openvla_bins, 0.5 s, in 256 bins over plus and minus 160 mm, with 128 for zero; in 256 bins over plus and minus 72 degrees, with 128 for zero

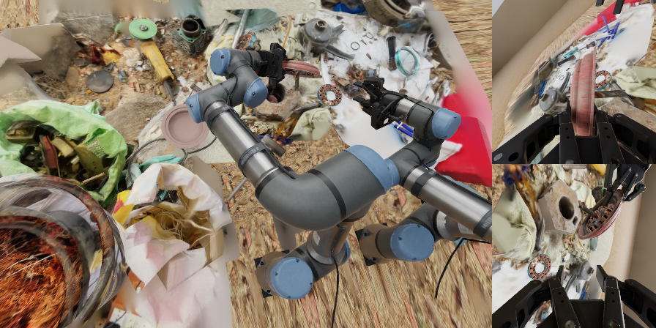R 384 -252 966, -51 -48 71, -23 -72 -66, 53. L 152 -352 994, 74 -20 64, -3 94 33, 29. Camera 1051, 12 -29 -95

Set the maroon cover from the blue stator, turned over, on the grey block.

132 128 129 126 129 127 153 107 136 143 168 139 159 1
